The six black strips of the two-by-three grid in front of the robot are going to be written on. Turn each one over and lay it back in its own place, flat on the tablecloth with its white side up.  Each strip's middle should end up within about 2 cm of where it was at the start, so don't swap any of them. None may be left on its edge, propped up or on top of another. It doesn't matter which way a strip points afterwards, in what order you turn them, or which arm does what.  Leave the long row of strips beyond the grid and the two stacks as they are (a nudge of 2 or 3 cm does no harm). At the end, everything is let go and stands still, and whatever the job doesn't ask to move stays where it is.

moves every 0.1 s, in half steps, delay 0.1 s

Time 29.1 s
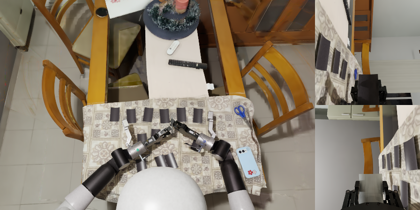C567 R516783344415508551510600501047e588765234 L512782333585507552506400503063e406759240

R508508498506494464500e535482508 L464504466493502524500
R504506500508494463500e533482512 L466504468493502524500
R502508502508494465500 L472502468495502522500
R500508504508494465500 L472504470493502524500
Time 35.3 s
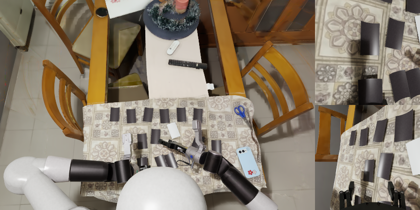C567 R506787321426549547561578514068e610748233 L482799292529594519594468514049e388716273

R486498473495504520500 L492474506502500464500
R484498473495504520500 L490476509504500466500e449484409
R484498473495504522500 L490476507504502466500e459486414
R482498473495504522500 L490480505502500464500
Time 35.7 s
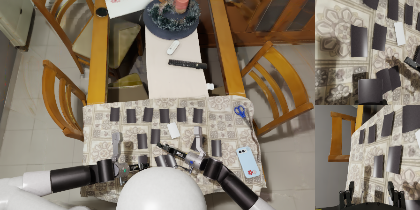C567 R503785316421537548548587510068e610749227 L482793293555581520581442510049e377712257

R485500475495504520500 L488484509502500466500
R483500475495502520500 L490486509502500466500
R481502475495502520500 L490486509502500466500
R479500477493504522500 L490490507502502466500
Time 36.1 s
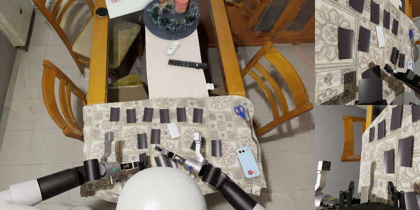C567 R500784312417526549534594507068e608750222 L482788295576562521562422507049e373709247

R479500475493504522500 L492492506502502466500
R477500477495504522500 L494494504500502466500
R475500479495504522500 L496494504502504466500
R475500483495504520500 L498496506502504466500
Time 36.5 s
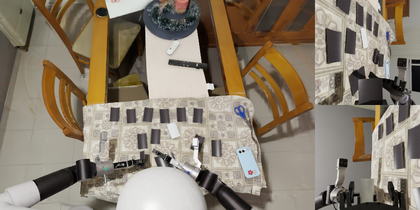C567 R495783308415513551517598504068e604752219 L482784297590538520538408503049e374710247

R473500486495504520500 L500498504500502466500
R471500488495502520500 L504498502502504466500
R469502492495502516500 L506500502502504466500
R482502495496502508500 L504504500501502480500e513534509
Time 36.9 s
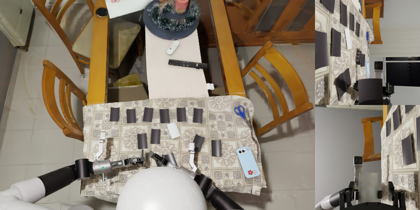C567 R490783305415503552504600500068e600756216 L483781299598511519511401501049e376716251

R482498501500500506500 L506508496499502488500e510530503
R482498503 L506500500501502484500
R480498503500500504500e476514495 L506502500501502484500
R486498503e482510493 L504502500500500492500
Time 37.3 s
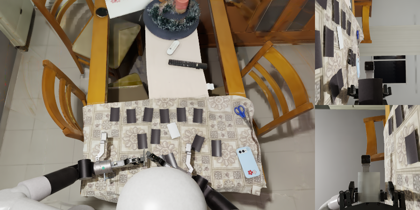C567 R486782306415500552501600501068e596758216 L484782299598501517501400500049e378721253

R490500505 L502504500
R488502505
R484500505
R488498503
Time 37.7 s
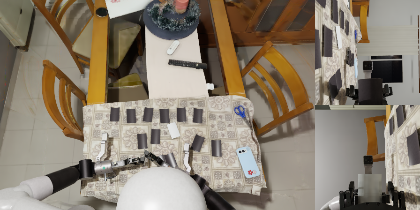C567 R484782307415500553500600500068e594760216 L484782299598500517500400500049e379723253

R492500502500500500474
R494500502500500500474
R494500502500500500483
R496500502500500500495
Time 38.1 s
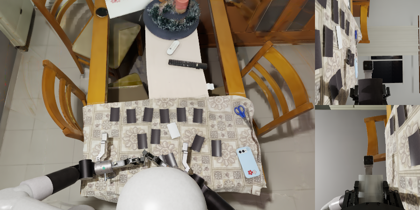C567 R484782307415500553500600500049e593761216 L484782299598500518500400500049e379723253

R498500500500500500495
R498500500500500500495
R498500500500500500505
L500498498500500500521
L498498498500500500521
R502502496502498494500 L484500501500500500515
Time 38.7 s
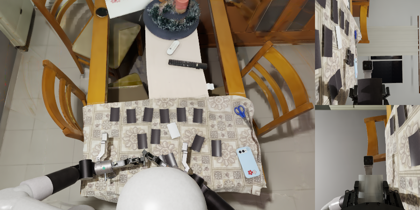C567 R483782307415500553500600500049e593760216 L484782299598500518500400500066e379722253

R506502494503496488500 L472502504500498500500
R505502490509492477500 L461506512500490502500
R503506490512488469500 L455506515500488502500
R499504490512486467500 L451504521500486502500
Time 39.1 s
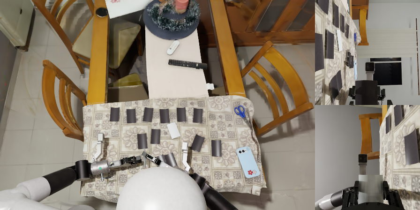C567 R484784305413512549516599505049e596759218 L478782300598499522499400500069e378721251

R495504488512486467500 L453504525500486502500
R491504488514488467500 L455504527500486502500
R491506490514488467500 L456504531500486500500
R489504491512486467500 L456504531500486500500
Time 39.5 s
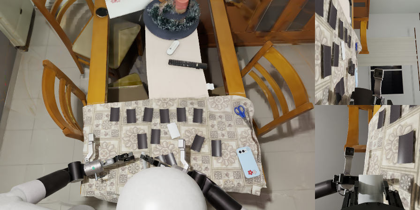C567 R483787303415530543540590516049e599758223 L469782305595499531499400500069e376719249

R490506493512486467500 L458504530500486502500
R490506495512486467500 L460502532500486502500
R490506495512488467500 L460502534500486502500
R488504495514488469500e479516525 L460502534500486502500
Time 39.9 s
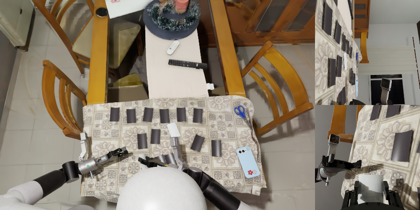C567 R482790302422548539560575527049e598759229 L461782312592500540500400500069e375718247

R486508493514486469500 L460502534500486502500
R486510493512486469500 L460502534500486500500e497504486
R486508495512486469500 L460502534500486500500e499506486
R486510497512488469500 L467506524498486502500
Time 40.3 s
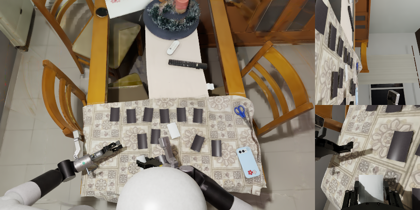C567 R480794300432564536573556539049e592762235 L454782318588499548499400500069e375718246

R486510497512488469500 L475506519498488502500
R488514495512486467500 L479506513500492502500
R488516497514486467500 L484504507
R488518499512486469500 L488504507
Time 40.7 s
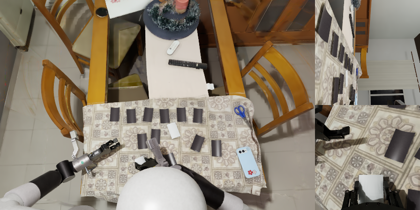C567 R479798299447576538580532550049e584766242 L453782320586499552499400500069e375718245

R490520497512488467500 L488504507
R490522497512488469500 L488504507
R488522495509488473500 L488504507
R494524498507492480500 L490504505
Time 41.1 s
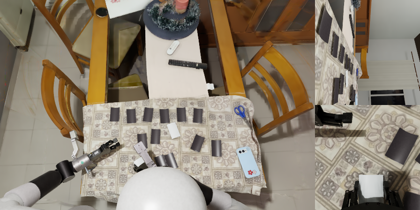C567 R478803299462583540581508559049e576768246 L452782320585499552499400500069e375718245

R492526496505494486500 L492502502
R498522498503496490500e497496522 L494502502
R498514500e505492522 L494502502
R502508506502498498514 L496500502
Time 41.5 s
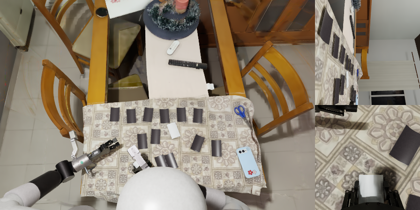C567 R476807298467585541579502561049e573768249 L452782321585500553499400500069e375718245

R502506502500500500509 Le499506488
R502502500500500500505 Le499506490
hold
R502484504500504500500
